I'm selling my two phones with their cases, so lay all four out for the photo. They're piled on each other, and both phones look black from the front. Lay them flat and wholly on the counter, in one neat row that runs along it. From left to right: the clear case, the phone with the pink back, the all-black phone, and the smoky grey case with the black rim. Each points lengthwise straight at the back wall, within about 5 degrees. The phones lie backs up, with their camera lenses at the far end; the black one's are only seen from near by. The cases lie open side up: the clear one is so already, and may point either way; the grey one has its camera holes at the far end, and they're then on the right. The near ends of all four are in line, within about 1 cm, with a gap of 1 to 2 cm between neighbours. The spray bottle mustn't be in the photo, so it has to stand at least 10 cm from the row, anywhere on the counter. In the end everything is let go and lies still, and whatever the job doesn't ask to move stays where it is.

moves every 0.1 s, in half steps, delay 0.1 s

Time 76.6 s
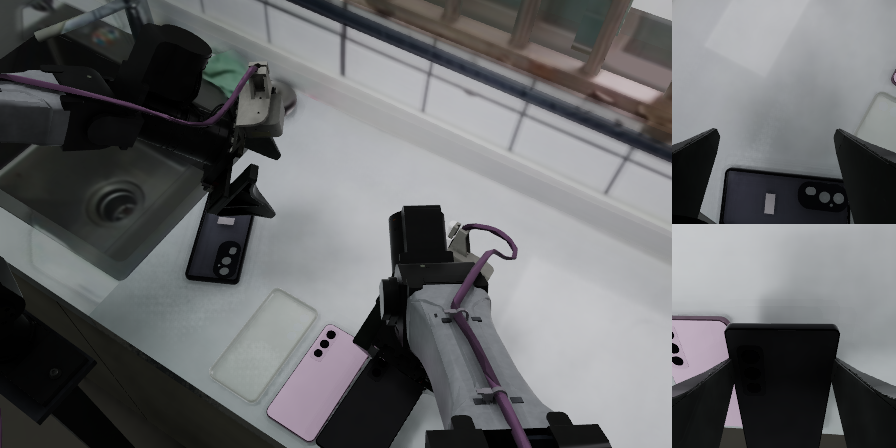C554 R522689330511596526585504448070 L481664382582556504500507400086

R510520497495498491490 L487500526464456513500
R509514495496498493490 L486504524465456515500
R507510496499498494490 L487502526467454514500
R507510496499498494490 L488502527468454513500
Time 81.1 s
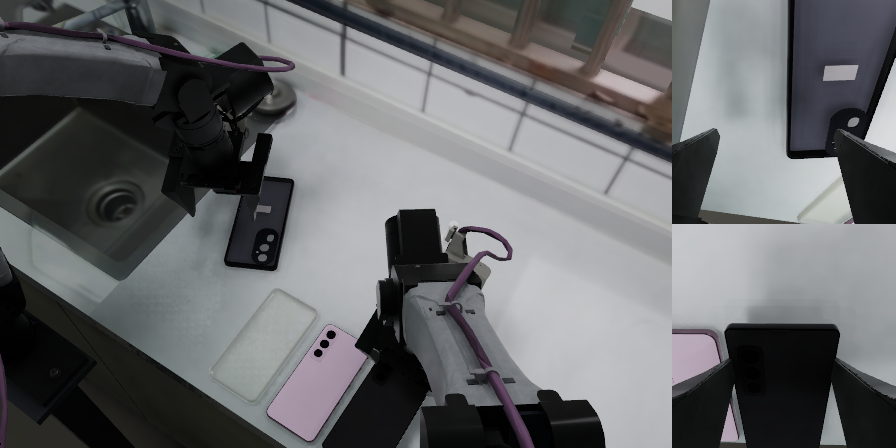C554 R523692330514596524586500449070 L459688387508599514599493489086

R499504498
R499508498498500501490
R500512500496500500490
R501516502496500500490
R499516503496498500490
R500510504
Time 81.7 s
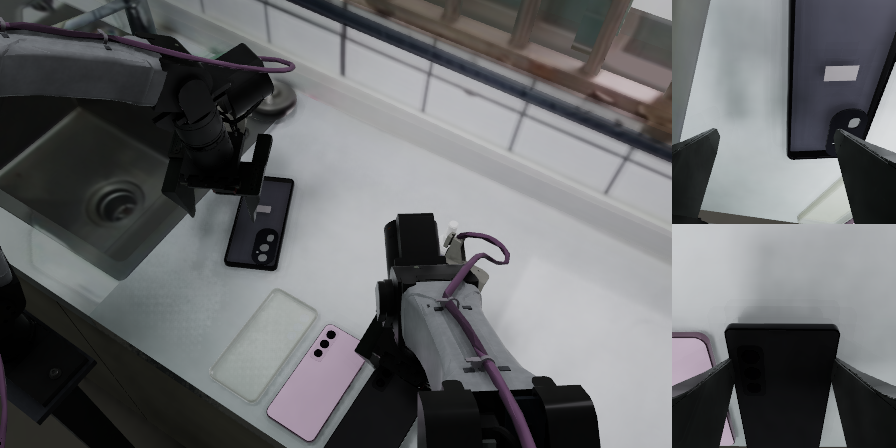C554 R523695329515597520586498449070 L459688387508599514599494489086

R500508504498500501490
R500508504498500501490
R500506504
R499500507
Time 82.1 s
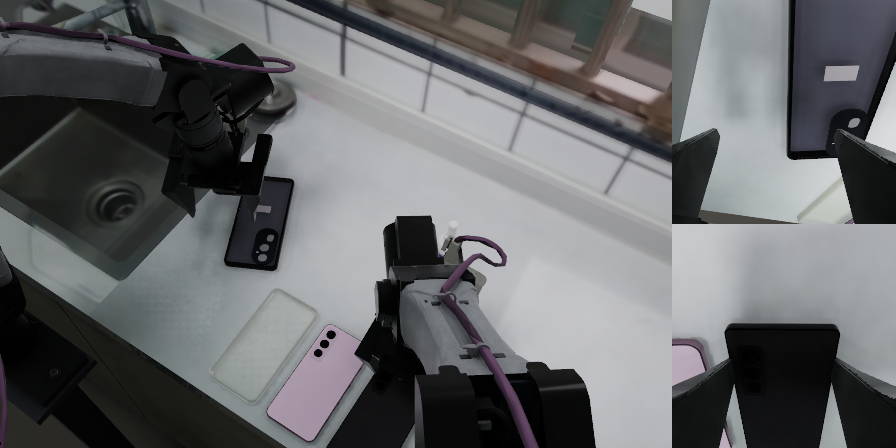C554 R523696328515597518586496449070 L459688387508599514599494489086

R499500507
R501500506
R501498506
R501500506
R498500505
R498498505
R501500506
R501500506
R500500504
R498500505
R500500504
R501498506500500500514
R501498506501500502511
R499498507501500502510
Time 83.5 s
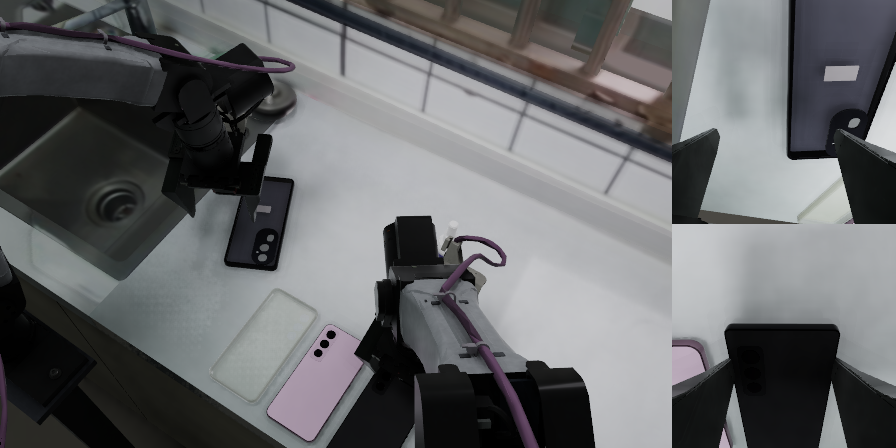C554 R523697328515597518586496449075 L459688387508599514599494489086

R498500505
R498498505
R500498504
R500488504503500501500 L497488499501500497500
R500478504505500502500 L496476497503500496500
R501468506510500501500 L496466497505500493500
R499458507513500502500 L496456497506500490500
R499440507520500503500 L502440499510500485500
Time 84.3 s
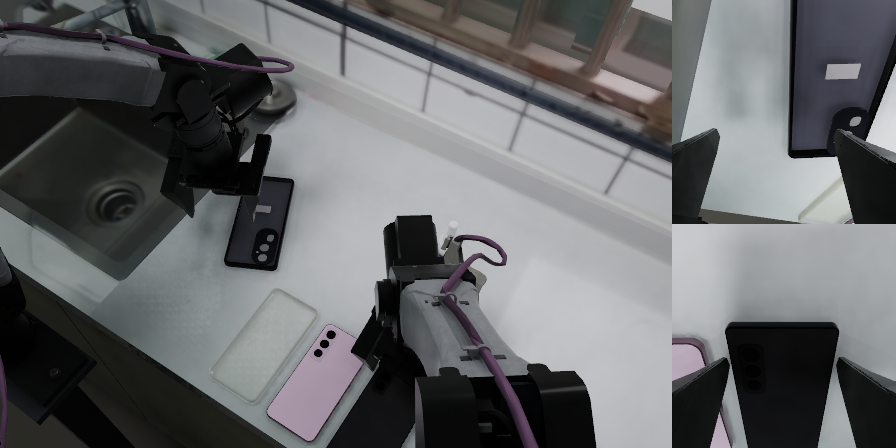C554 R523695329515597520586497449081 L459687386508599515599493489086

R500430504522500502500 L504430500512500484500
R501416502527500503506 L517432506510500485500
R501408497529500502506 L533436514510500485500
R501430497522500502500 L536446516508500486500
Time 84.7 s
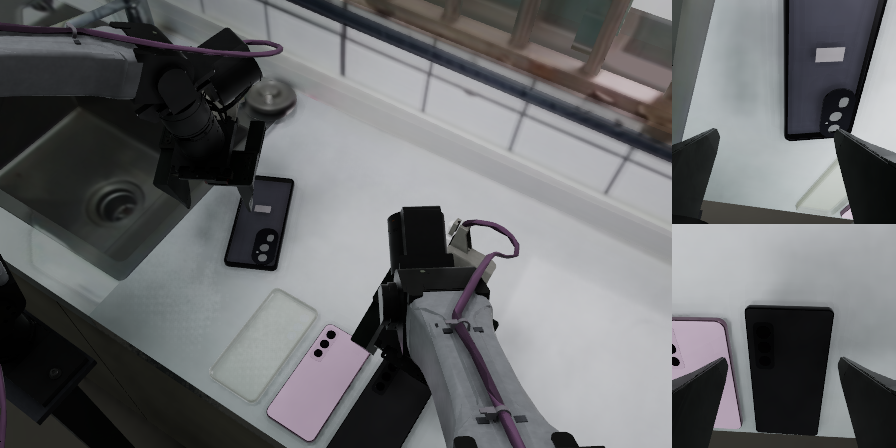C554 R523685330514594531586504449084 L459681386513597518599489489086

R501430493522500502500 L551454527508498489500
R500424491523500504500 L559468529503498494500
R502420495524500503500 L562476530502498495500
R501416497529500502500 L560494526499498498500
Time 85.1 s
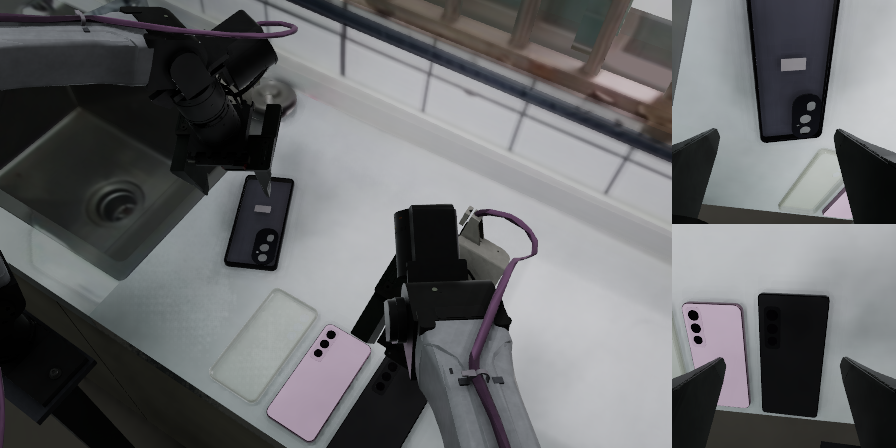C554 R523674328513590541586510450086 L466677389516597520598486488086

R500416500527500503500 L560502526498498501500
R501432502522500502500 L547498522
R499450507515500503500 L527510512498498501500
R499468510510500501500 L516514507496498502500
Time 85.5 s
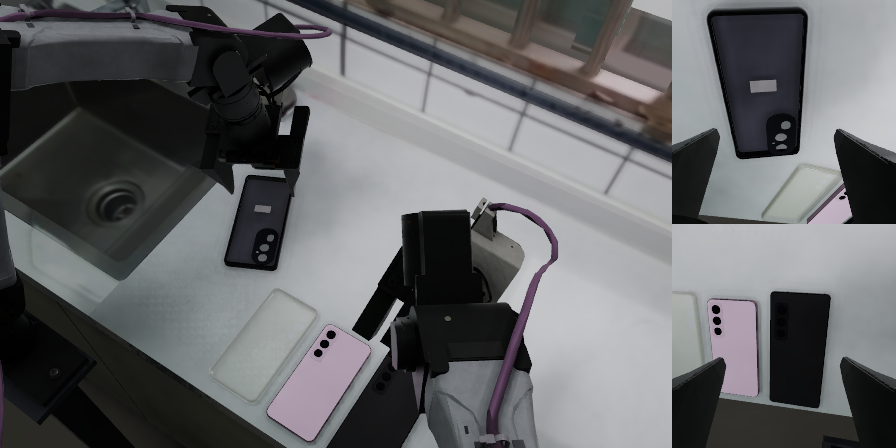C554 R523666327513585550586516452086 L473681392514597518599488489086

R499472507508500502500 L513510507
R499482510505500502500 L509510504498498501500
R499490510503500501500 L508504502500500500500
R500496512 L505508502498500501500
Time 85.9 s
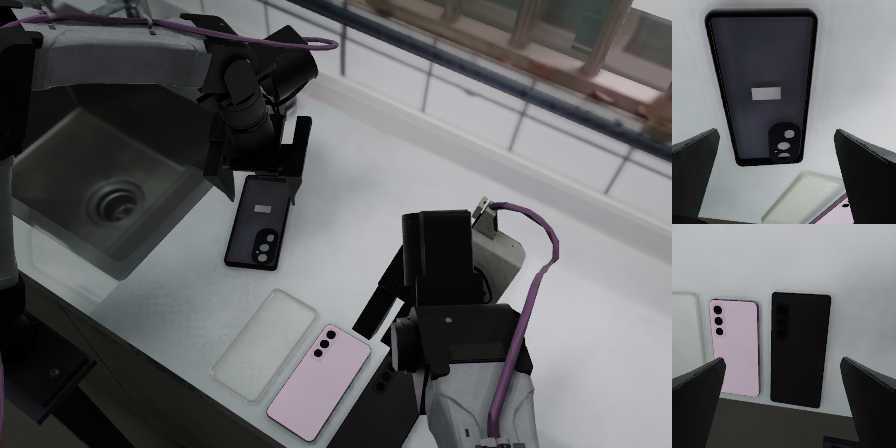C554 R523666327513585551586516452086 L473685391510598515599491490086

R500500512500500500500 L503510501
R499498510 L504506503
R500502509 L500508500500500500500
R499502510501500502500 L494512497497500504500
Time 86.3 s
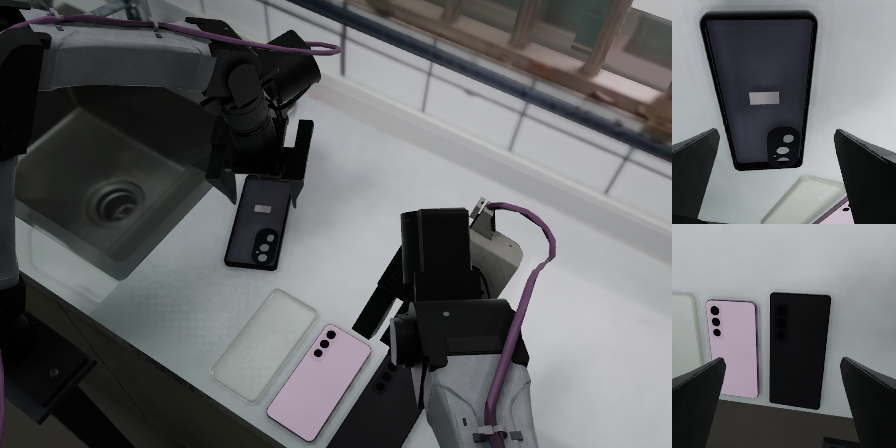C554 R523667328513586549586515451086 L474686392510598515599492490086

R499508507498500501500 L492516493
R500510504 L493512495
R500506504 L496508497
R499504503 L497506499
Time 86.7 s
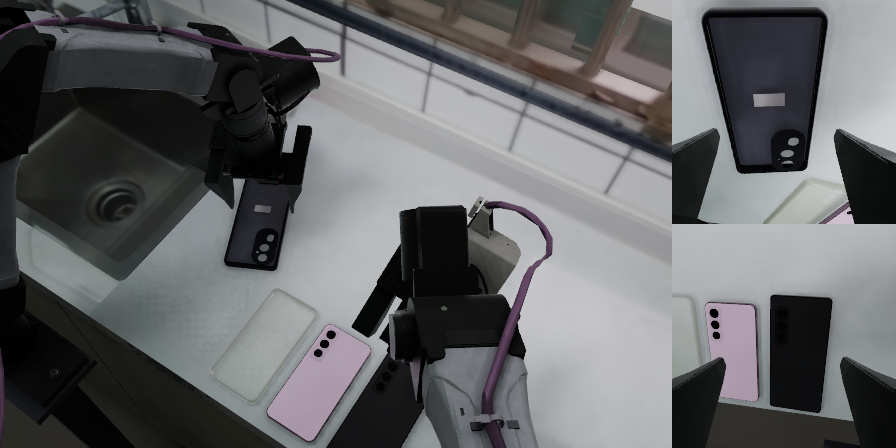C554 R523668329513586549586515451086 L473688391508599514599493490086

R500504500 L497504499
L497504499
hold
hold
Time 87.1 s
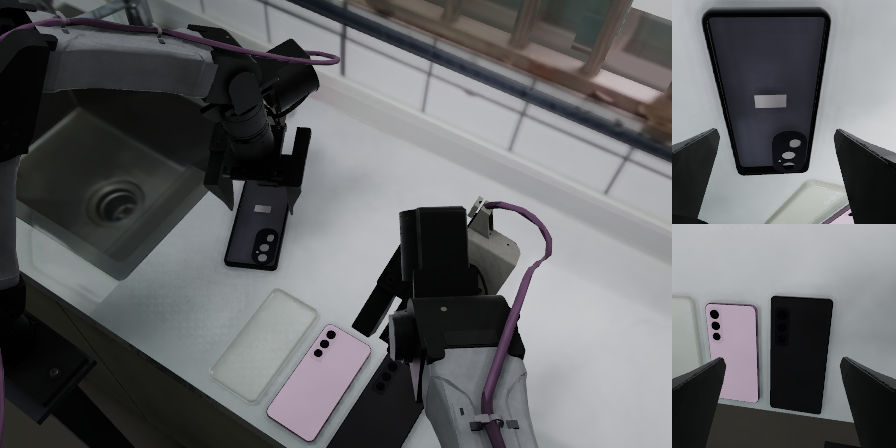C554 R523669329513586549586515451086 L472689391508599513599493490086

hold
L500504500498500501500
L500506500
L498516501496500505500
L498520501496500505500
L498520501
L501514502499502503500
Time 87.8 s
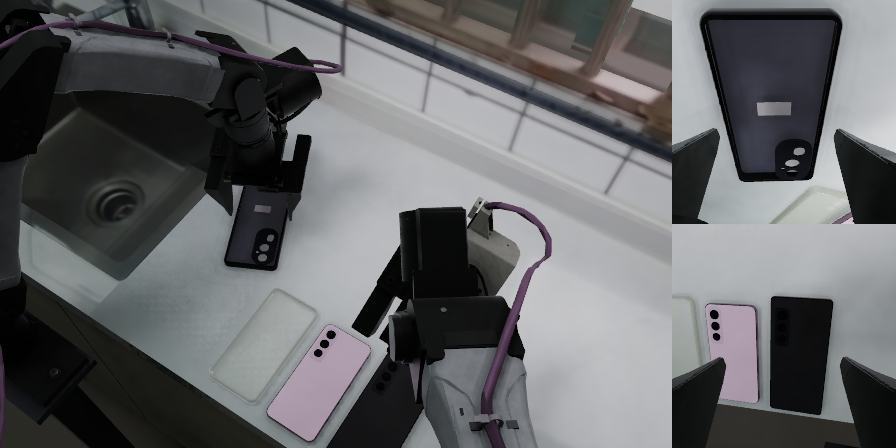C554 R523669329513586549586515451086 L472692390505599511599496490086

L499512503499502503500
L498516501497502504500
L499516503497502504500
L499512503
